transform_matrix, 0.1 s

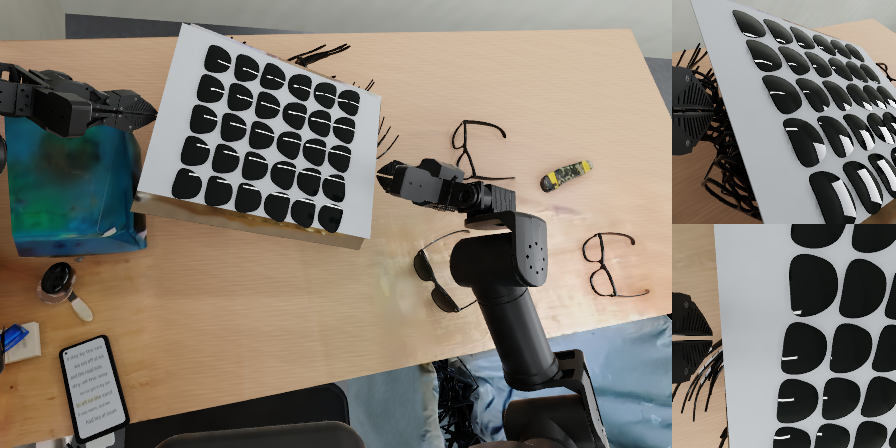R 524 -278 121, 49 32 -81, 87 -22 44, 4. L 609 155 181, 35 -67 -66, -70 27 -66, 3. Camera 161 2 900, 31 -21 -93, -8 -98 19
right matrix: 0.039 0.870 0.491 0.524 0.923 -0.219 0.315 -0.278 0.382 0.441 -0.812 0.121; gripper: 0.004
left matrix: -0.618 -0.703 0.352 0.609 -0.692 0.274 -0.668 0.155 0.373 -0.657 -0.656 0.181; gripper: 0.003

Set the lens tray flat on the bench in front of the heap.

right matrix: 0.036 0.870 0.492 0.526 0.923 -0.218 0.317 -0.267 0.383 0.443 -0.811 0.123; gripper: 0.003
left matrix: -0.622 -0.700 0.352 0.607 -0.688 0.274 -0.672 0.144 0.374 -0.660 -0.652 0.181; gripper: 0.002
